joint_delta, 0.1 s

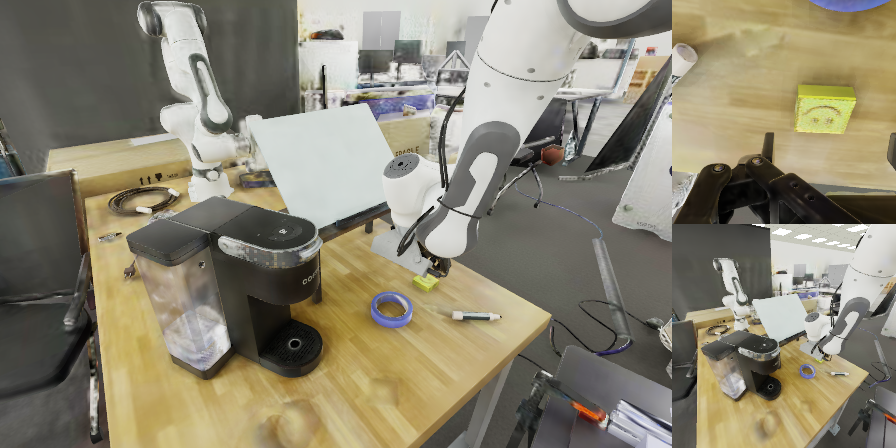R joints 2 31 -22 -127 -38 158 111, 504 -240 74, -3 -42 -91, 100 -6 0, 82. Camera 216 411 584, 59 -64 -49, -74 -67 -1

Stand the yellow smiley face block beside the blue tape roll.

R511517490526505476525500
